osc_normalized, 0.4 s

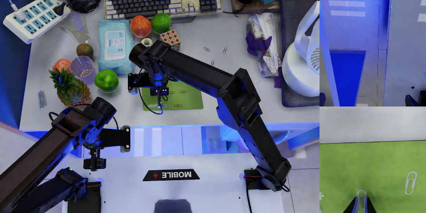R 314 22 14, -2 -2 -100, 100 -3 -1, 8. L 125 217 76, 0 1 -100, -100 3 0, 86. Camera -31 36 871, 32 -1 -95, -6 -100 -1

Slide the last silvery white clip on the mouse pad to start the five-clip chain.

[0.000, -0.001, 0.003, 0.000, 0.000, 0.000, 1.00, 0.000, 0.000, 0.000, 0.000, 0.000, 0.000, -0.99]
